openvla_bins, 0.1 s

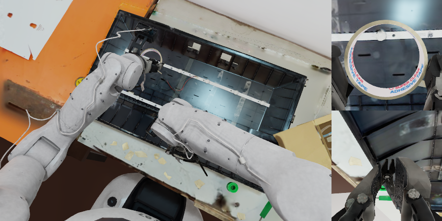R 77 122 803, 21 38 90, 58 -79 20, 14. L -56 -183 875, 28 -31 91, 90 41 -14, 85. Camera 902, 0 -25 -97

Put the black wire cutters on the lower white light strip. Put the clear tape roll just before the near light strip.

132 118 134 127 131 131 0 141 124 130 130 130 132 93
